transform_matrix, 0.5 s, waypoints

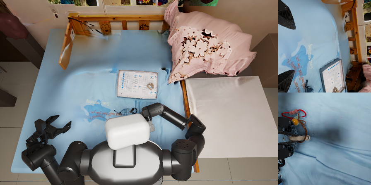R 352 -91 44, 20 6 -98, -32 95 0, 13. L 272 436 279, 76 -34 -56, -39 -92 2, 92. Camera -1 -46 1320, 40 -1 -91, 0 -100 1
right matrix: -0.927 -0.318 0.197 0.352 -0.311 0.948 0.065 -0.091 -0.208 -0.002 -0.978 0.044; gripper: 0.013
left matrix: 0.517 -0.393 0.761 0.272 -0.204 -0.919 -0.336 0.436 0.832 0.018 -0.555 0.279; gripper: 0.092

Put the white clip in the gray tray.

right matrix: -0.928 -0.316 0.197 0.352 -0.310 0.949 0.064 -0.091 -0.208 -0.002 -0.978 0.044; gripper: 0.007
